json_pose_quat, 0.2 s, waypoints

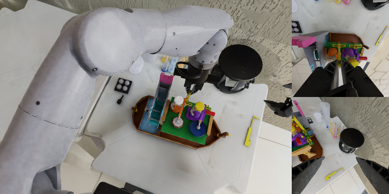R 498 -302 290, 45 42 -79, 81 -56 16, 82. L 418 -36 252, -26 -2 -97, 7 -100 0, 6. Camera 100 12 897, 37 13 -92, 34 -94 0
{"right": {"position": [0.498, -0.302, 0.290], "rotation": [0.079, -0.825, -0.461, -0.317], "gripper": 0.082}, "left": {"position": [0.418, -0.036, 0.252], "rotation": [0.004, 0.991, 0.037, -0.131], "gripper": 0.006}}

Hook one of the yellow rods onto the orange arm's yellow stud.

{"right": {"position": [0.499, -0.302, 0.290], "rotation": [0.079, -0.825, -0.461, -0.316], "gripper": 0.083}, "left": {"position": [0.418, -0.036, 0.251], "rotation": [0.001, 0.991, 0.019, -0.134], "gripper": 0.000}}
